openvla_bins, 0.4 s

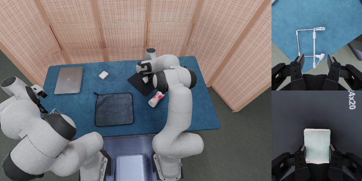R 107 -109 1424, -1 56 83, 51 72 -47, 44. L -598 130 1022, 0 53 85, 82 49 -30, 51. Camera 1176, 0 -53 -85

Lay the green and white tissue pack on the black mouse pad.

129 130 128 128 127 127 251 128 128 128 128 128 128 152
